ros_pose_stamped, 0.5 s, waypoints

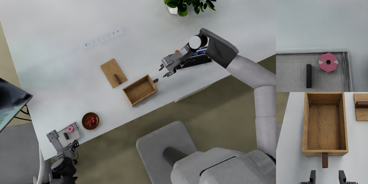R 520 -94 169, -6 60 -80, 99 10 0, 36. L 377 543 54, 40 4 -92, 11 -99 1, 27. Camera 283 172 1120, 20 -9 -98, -41 -91 0
right_pose: {position: {x: 0.5203, y: -0.0942, z: 0.1687}, orientation: {x: -0.635, y: -0.705, z: -0.212, w: 0.234}}
right_gripper: {position: 0.0361}
left_pose: {position: {x: 0.3775, y: 0.5427, z: 0.0538}, orientation: {x: -0.977, y: -0.056, z: -0.204, w: 0.007}}
left_gripper: {position: 0.0273}

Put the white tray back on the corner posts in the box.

right_pose: {position: {x: 0.5200, y: -0.0940, z: 0.1687}, orientation: {x: -0.635, y: -0.705, z: -0.212, w: 0.235}}
right_gripper: {position: 0.0375}
left_pose: {position: {x: 0.3638, y: 0.5677, z: 0.0512}, orientation: {x: -0.973, y: -0.054, z: -0.223, w: 0.012}}
left_gripper: {position: 0.0262}
